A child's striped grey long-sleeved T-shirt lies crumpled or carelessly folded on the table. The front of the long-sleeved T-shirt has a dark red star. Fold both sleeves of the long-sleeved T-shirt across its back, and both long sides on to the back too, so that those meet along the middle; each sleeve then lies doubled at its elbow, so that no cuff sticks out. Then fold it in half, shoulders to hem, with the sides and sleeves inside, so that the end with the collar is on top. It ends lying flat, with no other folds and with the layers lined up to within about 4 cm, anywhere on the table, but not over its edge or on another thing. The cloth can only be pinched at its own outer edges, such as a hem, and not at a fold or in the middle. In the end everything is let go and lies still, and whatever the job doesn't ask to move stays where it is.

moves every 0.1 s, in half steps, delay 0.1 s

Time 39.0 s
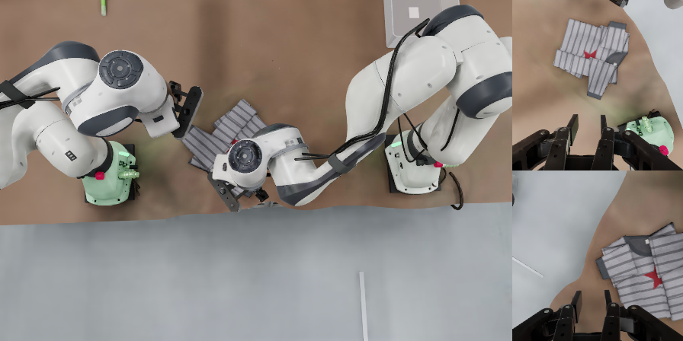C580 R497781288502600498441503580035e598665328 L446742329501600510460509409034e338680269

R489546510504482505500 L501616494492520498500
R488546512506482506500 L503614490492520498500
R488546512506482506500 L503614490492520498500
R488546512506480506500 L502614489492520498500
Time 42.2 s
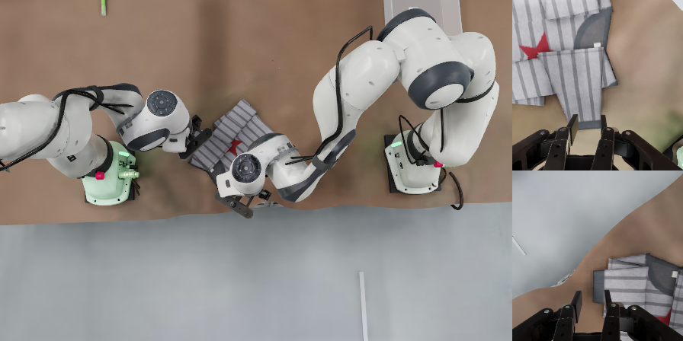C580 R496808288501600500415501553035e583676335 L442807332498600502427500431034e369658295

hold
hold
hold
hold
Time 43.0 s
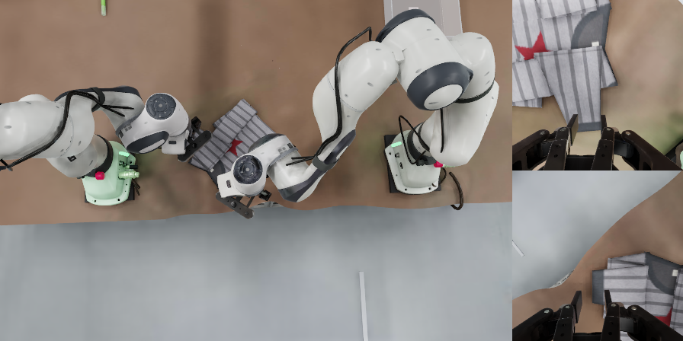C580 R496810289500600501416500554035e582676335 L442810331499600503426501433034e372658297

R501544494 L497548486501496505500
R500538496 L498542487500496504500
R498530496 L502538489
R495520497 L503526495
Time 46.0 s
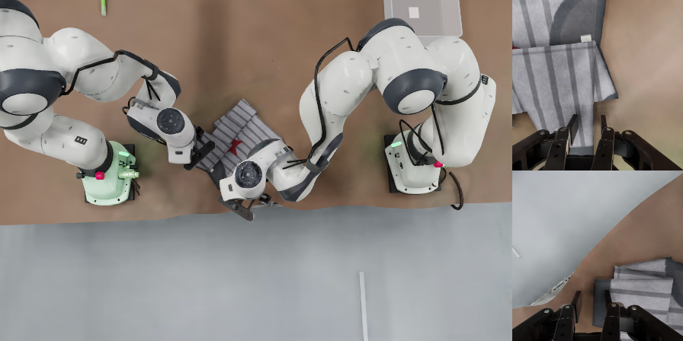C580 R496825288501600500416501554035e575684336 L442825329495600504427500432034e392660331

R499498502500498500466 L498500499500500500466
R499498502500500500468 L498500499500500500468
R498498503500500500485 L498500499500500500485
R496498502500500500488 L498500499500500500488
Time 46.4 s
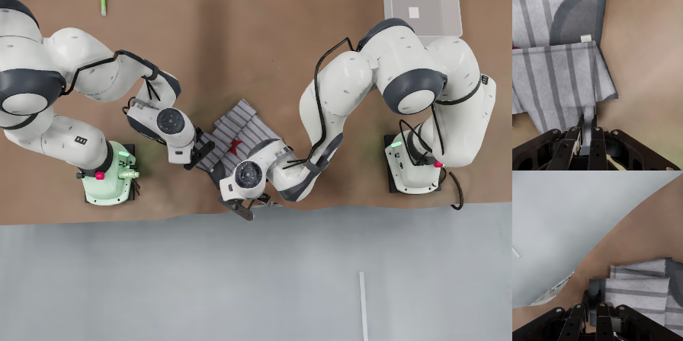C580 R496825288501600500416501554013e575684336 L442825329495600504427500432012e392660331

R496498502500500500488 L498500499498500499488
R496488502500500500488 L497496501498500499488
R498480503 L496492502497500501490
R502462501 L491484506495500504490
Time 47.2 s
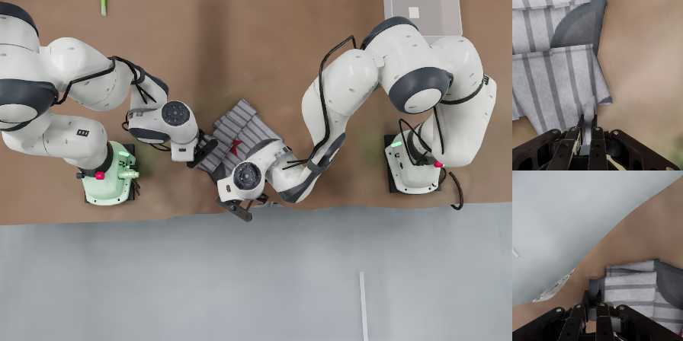C580 R494817287499600502415498553012e577681335 L441823327491600495429490430012e390659326

R543448491495504497490 L446458575499506513490e354518657
R546466493496506495490 L451456569494506513490e338524687
R545480495496506495490 L454454564491506511490e328530707
R543488495496508495490 L459456557488506509490e321534719
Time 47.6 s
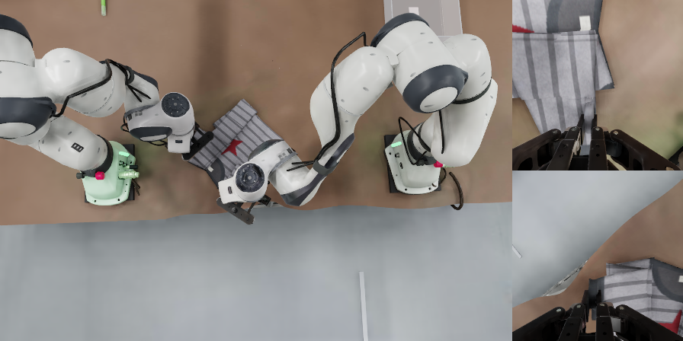C580 R497811285499600502416498554012e581677334 L435823334485599497429487430012e389658321

R535492496495508497490 L467458543487504506490e324536725
R533492496495510497490 L470460538487506506490e322540729
R529492494495510497490 L474462531487506506490e322544732
R529490494494510499490 L475466527487506506490e323548734
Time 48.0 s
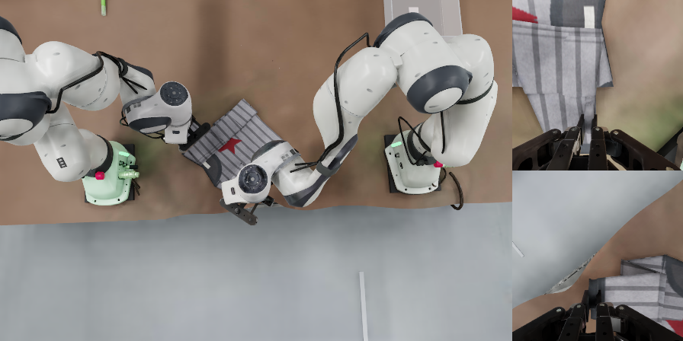C580 R499812285500600502417499555012e582676334 L432821340482598495430484430012e386657322

R527490493494510499490 L476470520487506506490e324552733
R527490493494510499490 L476474516485506505490e326554729
R527490493494510499490 L475476511485502505490e328558726
R525490494496508500490 L478482501485502505490e338560718
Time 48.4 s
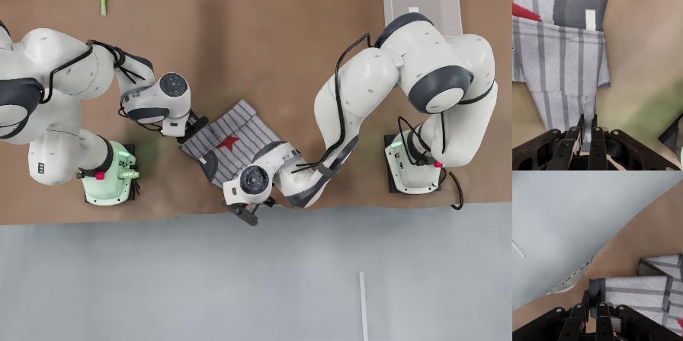C580 R500811284501600502417499556012e582676333 L430819344481598496429483432012e381657326

R522490495496508500490 L481486489484500504490e350560706
R521490496495506501490 L481494477482500503490e370560688
R518492497495506501490 L481504465480498502490e394558663
R518492497493506500490 L488508458480498502490e421550627
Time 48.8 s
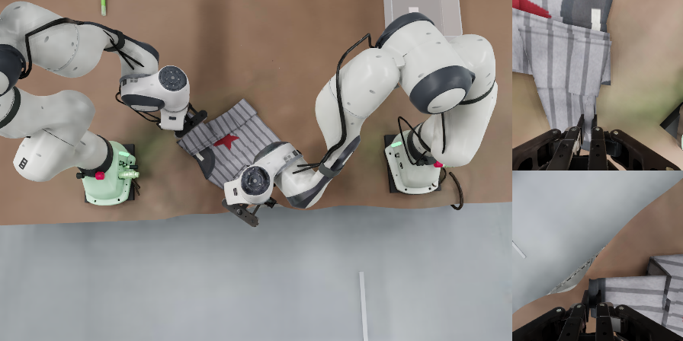C580 R501811284501600502418499557012e583675333 L428816349478598497429482432012e370659339

R518492497494506499490 L502504459482498499490
R514492499496506500490 L513494471488500497490
R511492502 L517490484493500496490
R504496500 L515490490
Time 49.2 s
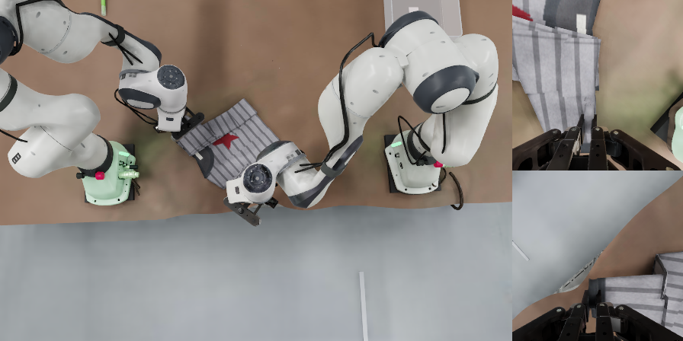C580 R503810284501600500420501559012e584674333 L426818345478597491430477433012e364663350

L515490490
L515492490
L512492491
L507496492
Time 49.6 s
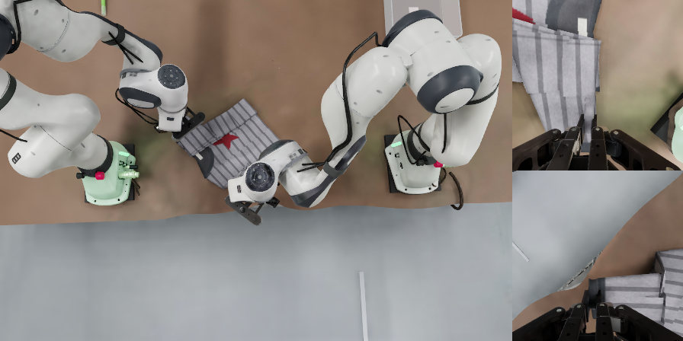C580 R503810284500600500420500560012e585673333 L427817344479597490429478433012e363664351

L503498495
hold
hold
L496502502
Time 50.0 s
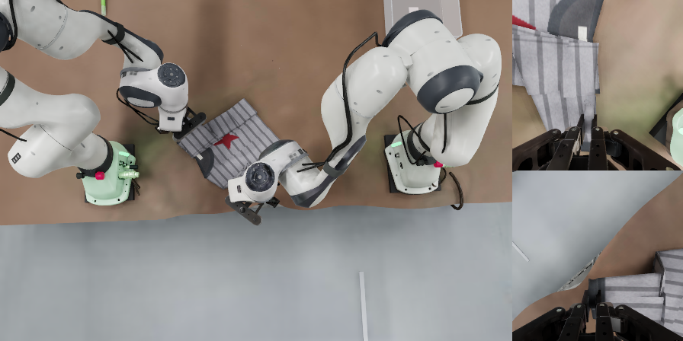C580 R503810284500600500420500560012e585673333 L428817343480597488429477433012e361665353

L496502502
L496502502
L496502502
L496502502
L496502502
L496502502
L496502502
L496502502
L496502502
L496502502
L496502502
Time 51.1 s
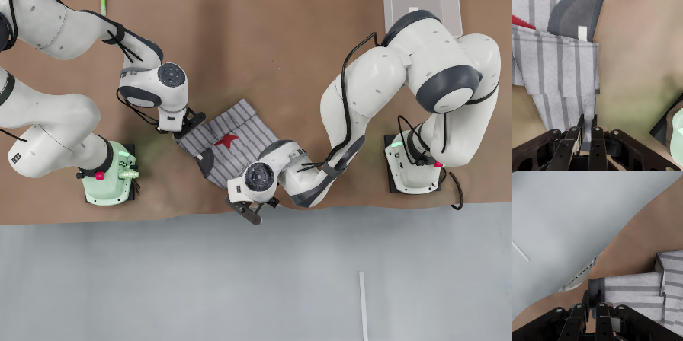C580 R503810284501600499420501560012e585674333 L428817343480597488429477433012e361665353

L496502502
L496502502
L496502502
L496502502
R501512505 L488502516
R501524510 L480502530501502503490
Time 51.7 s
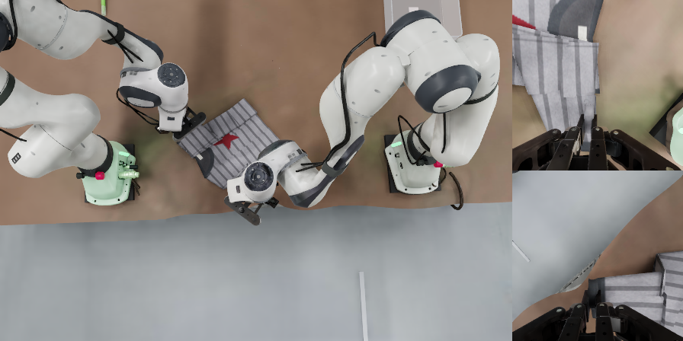C580 R503810284501600499420501560012e584674333 L428817344479597489429477433012e361665353

R499538513 L472500539
R495548516 L472500542496502502490
R493554515503502502490 L477498538495502501490
R490550513 L484498530495504501490
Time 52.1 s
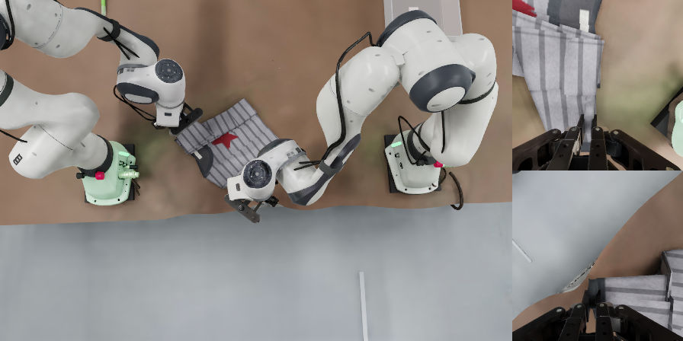C580 R503815285502600498420503561012e583676334 L424817348478597489430476432012e359665352

R488544512504502505490 L492496525496504500490
R488528509504502505490 L500494519e476512516
R488522509506504506490 L503494518e475514518
R488520509507504504490 L505492515497504498490
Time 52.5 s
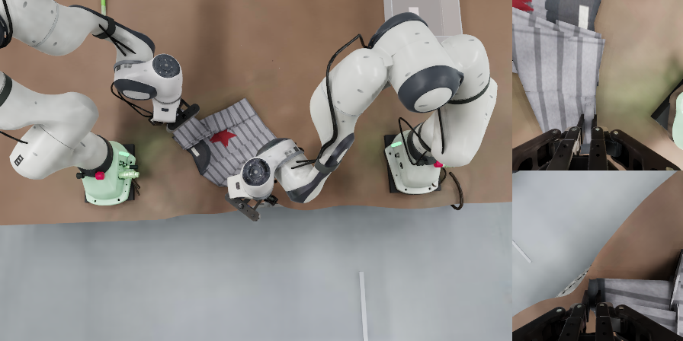C580 R503821286503600496421505561012e579679335 L421818351476596489431475432012e358665352

R488522509509504505490 L507492511494502499490
R489524507507504504490 L508492510492502498490
R489526507506504506490 L508492510493502496490
R489522507506504506490 L509492508493504496490
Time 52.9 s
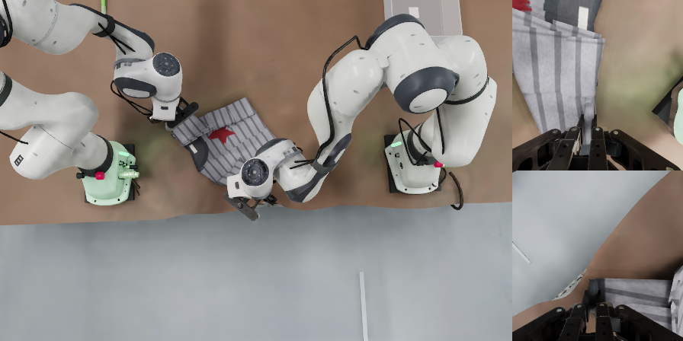C580 R503823286503600497422505562012e578680335 L420818353475596489431475432012e358665352

R490516508506504506490 L511490505493504496490
R491510506506502506490 L512490503493504496490e468520523
R491506506508502507490 L513490501491504495490e468520523
R491504506509502505490 L514492499491502495490
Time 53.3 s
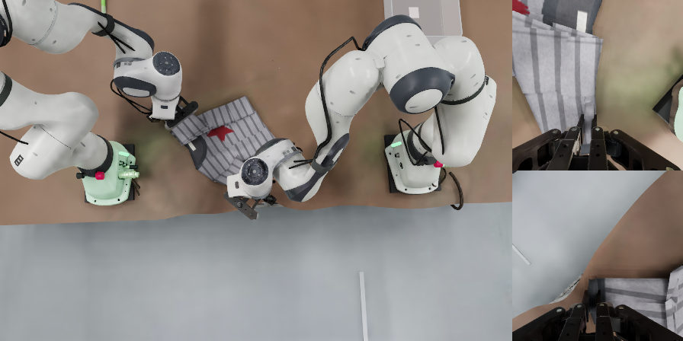C580 R502824286503600496422505563012e577681335 L419818354474596490431474432012e357665353

R491504506509502505490 L515492498491502495490
R494504506505502503490 L516492496492502493490
R495502504 L514492492492502493490
R498502503 L511494490494500494490
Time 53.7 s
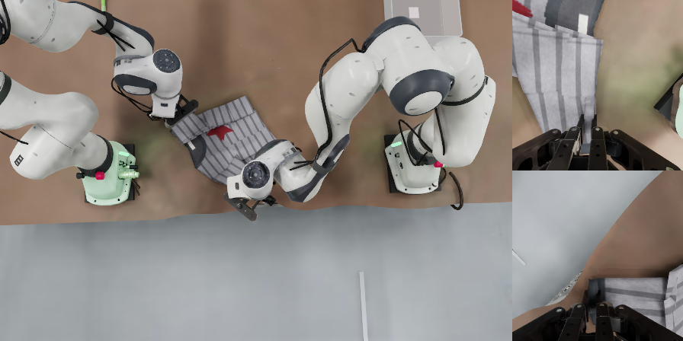C580 R502825287501600499423501563012e577681335 L420817355475596488430474433012e355666354

L506498494
hold
hold
hold
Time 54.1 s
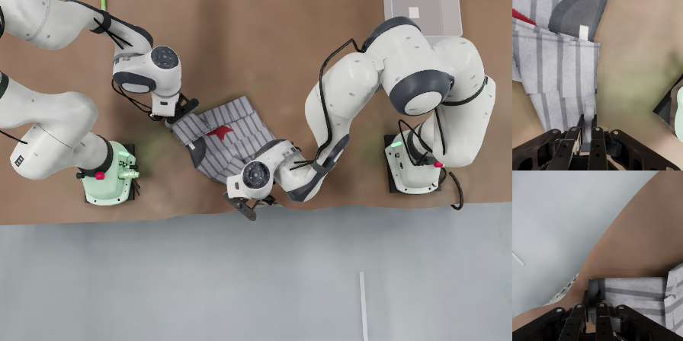C580 R501825287501600500423501564012e577681335 L422817353478596486430474434012e352668356

L496502502
L496502502
L496502502
L496502502
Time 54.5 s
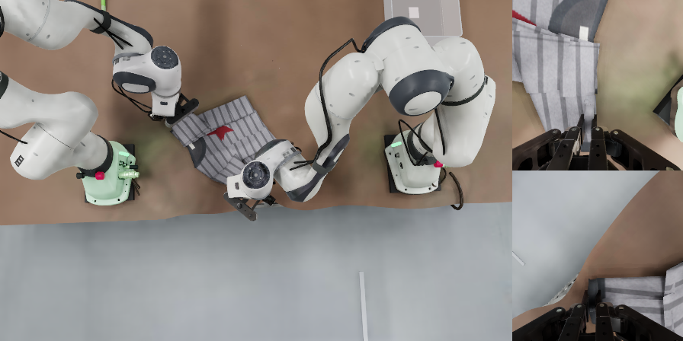C580 R501825287501600499423501564012e577682335 L422817353478596486430474434012e352668356

L496502502
L496502502
L496502502
L496502502
L496502502
L496502502
L496502502
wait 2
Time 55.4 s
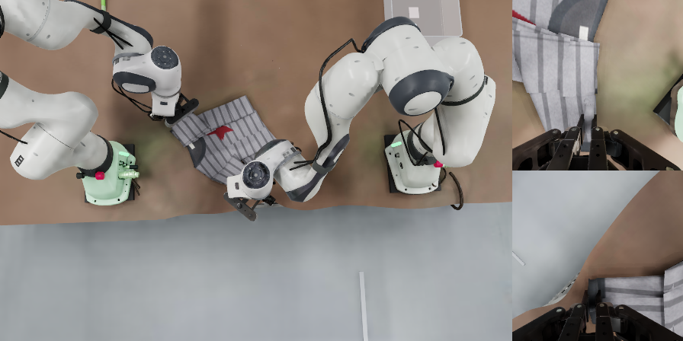C580 R501825287501600499423501564012e577682335 L421817354477596486430474434012e353668355

hold
hold
R500500500500500500523 L502500497
R500500500500500500523 L505500496
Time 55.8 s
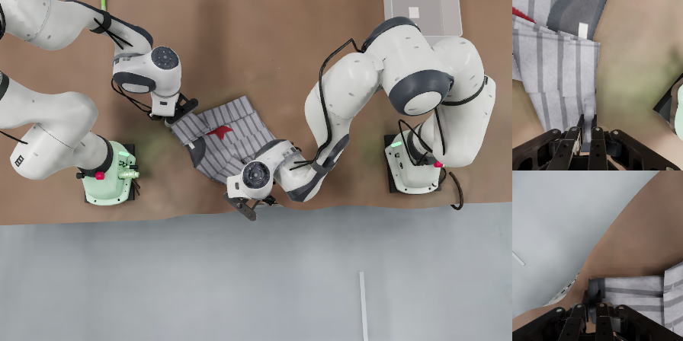C580 R501825287501600499423501564012e577682335 L421817354477596487430474434012e353668355

R500500500500500500523 L505500496
R500500500500500500511 L504500498
L504500498
hold
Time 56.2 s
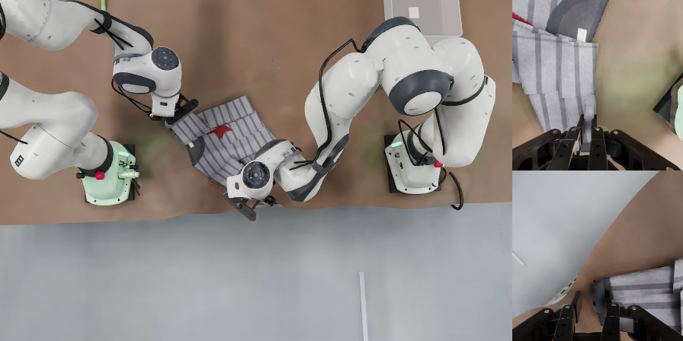C580 R501825287501600499423501564035e577682335 L421817354477596487430474434012e353667355

hold
hold
hold
hold
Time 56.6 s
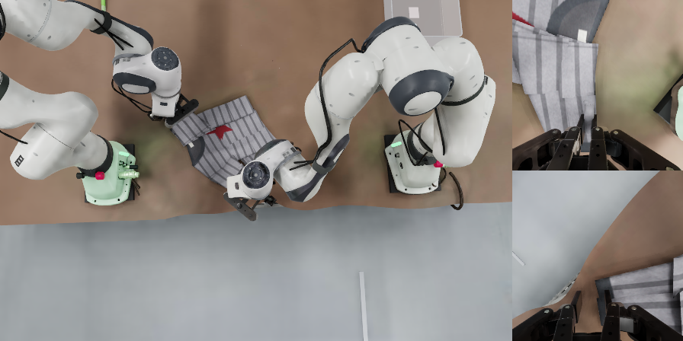C580 R501825287501600499423501564035e577682335 L421817354477596487429474434012e353667355

hold
hold
hold
R497474501500506500500
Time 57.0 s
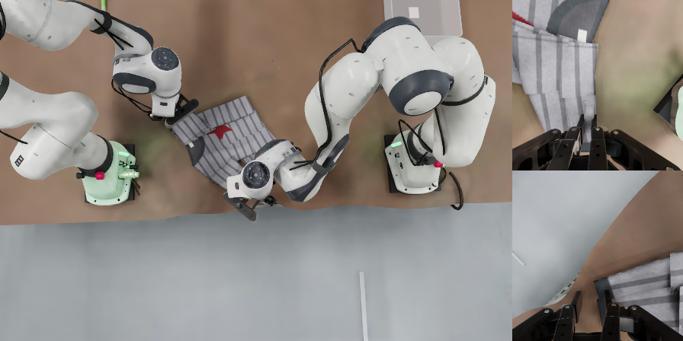C580 R501825287501600499423501564035e577681335 L421817354477596487429474434012e353667355

R495450501500514500500
R492450502500530500500
R495456509501542498500
R498466511502550497500
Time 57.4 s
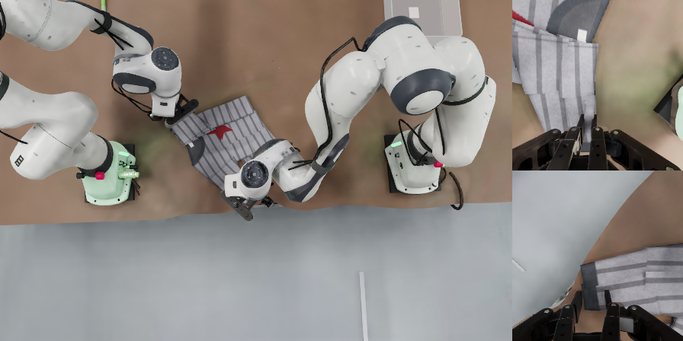C580 R499822287499600499428500570035e577681335 L421817354477596487429474434012e353667355

R500474512500552496500
R498480511500554496500
R497482510502554497500
R495482509502554497500
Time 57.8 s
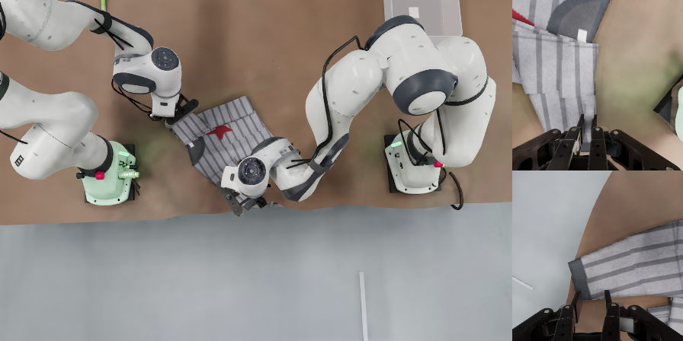C580 R496820288499600498452501588035e578680334 L421817354477596487430474434012e353667355

R494480506502554497500
R492478505502554497500
R491478506502554497500
R493478508500554496500
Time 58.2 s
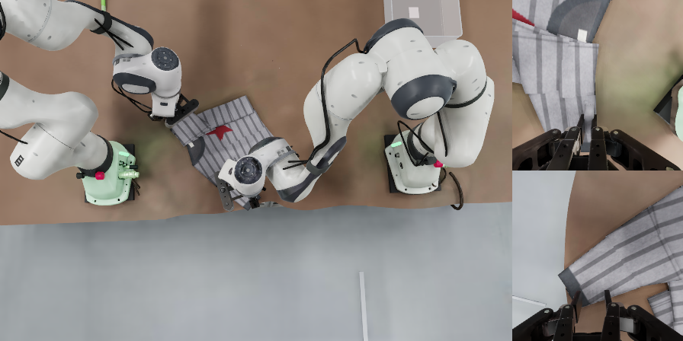C580 R494820289499600499477501597035e577681332 L421817354477596487430474434012e353667355

R494478506500556496500
R496478507500556496500
R496480507502556497500
R494480506502554497500
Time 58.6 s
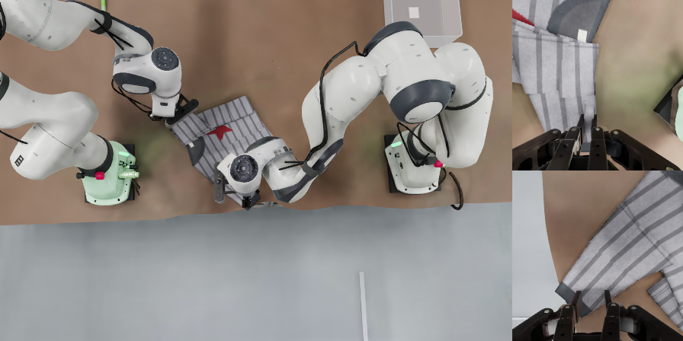C580 R491820290498600499505502600035e577681330 L421817354477596487430474434012e353667355

R494478506500554496500
R494478506500554496500
R494478506500554496500
R494478506500556496500
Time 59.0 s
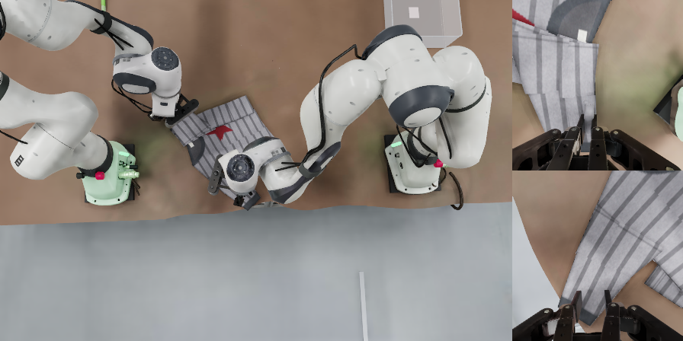C580 R488820291498600499532501595035e576681328 L421817354477596487430474434012e353667355

R493480503500556496500
R499480502500540496500
R505482499500522496500
R508482498499512495500
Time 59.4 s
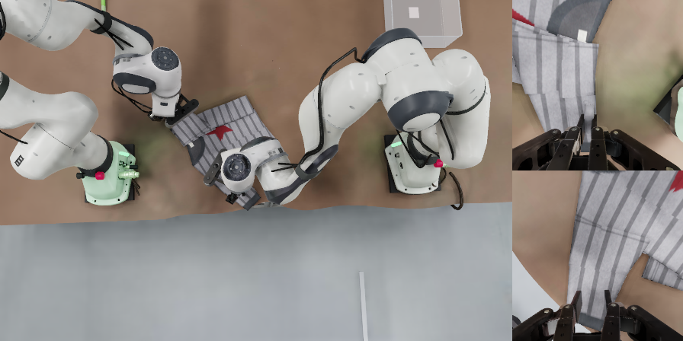C580 R486819291498600500550501587035e576681327 L421817354477596487430474434012e353667355

R511484497499506495500
R510484499498506496500
R510484499498504496500
R510486499
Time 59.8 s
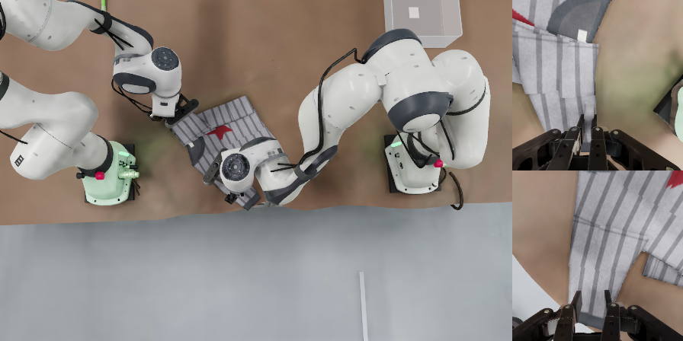C580 R487819291499600499553501585035e576681326 L421817354477596487430474434012e353667355

R509486501
R506492501
R506496501
R505502503
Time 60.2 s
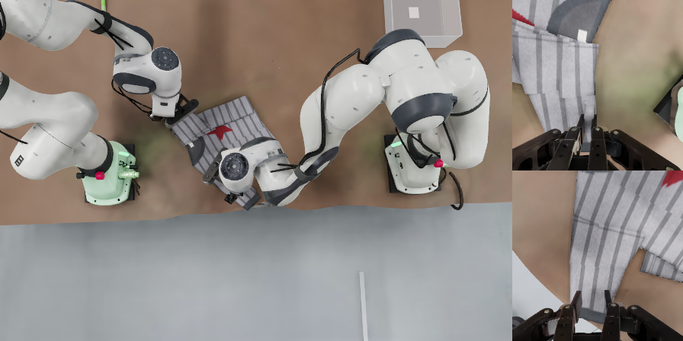C580 R487817291500600499554501584035e577680326 L421817354477596487430474434012e353667355

R505504503
R506504501
R504504500
hold
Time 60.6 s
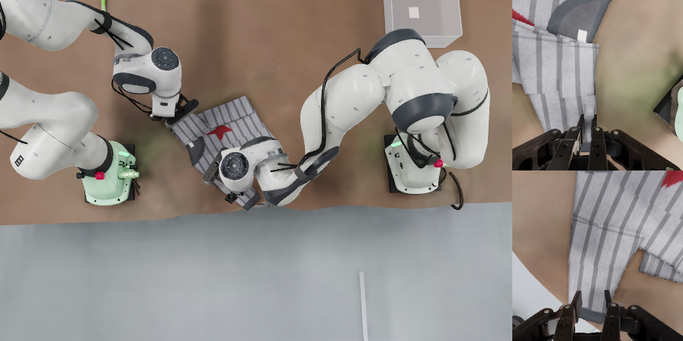C580 R487817291500600499553501585035e577680325 L421817354477596487430474434012e353667355

hold
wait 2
R487504487500502500500
R476512478500504500500
R464518467500506500500
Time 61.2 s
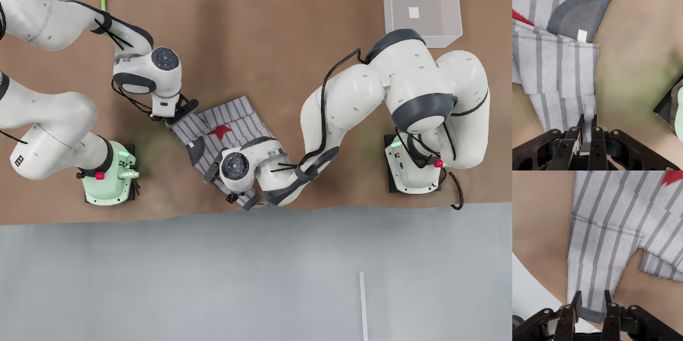C580 R488817291500600499553500585035e577680325 L421817354477596487430474434012e353667355

R452524459500508500500
R457526467500510500500
R458532470501510498500
R459534475501510498500
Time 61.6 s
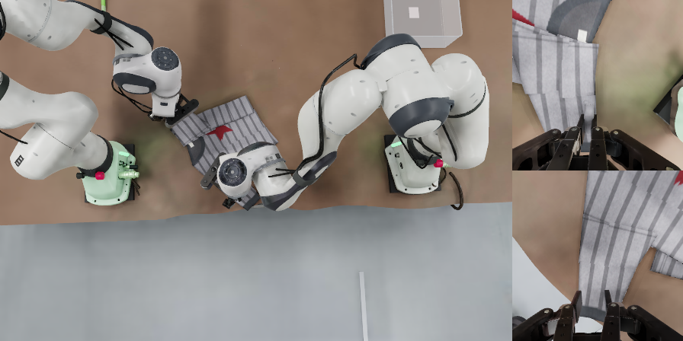C580 R485818287499600499554502584035e575682324 L421817354477596487430474434012e353667355

R465530481501508498500
R471532487502506497500
R475534492502506497500
R480536495504506498500
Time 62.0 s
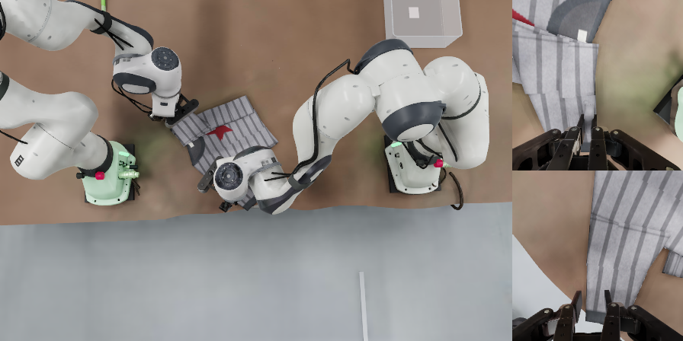C580 R482820284499600498555502584035e573685323 L421817354477596487430474434012e353667355

R481536496504506498500
R481532496503506499500
R479532496
R479532496
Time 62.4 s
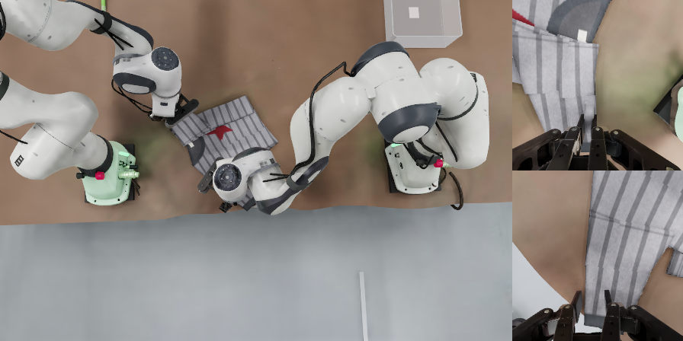C580 R483823284500600498556501583035e571686322 L421817354477596487430474434012e353667355

R477530495
R477528495
R475524494
R475520494
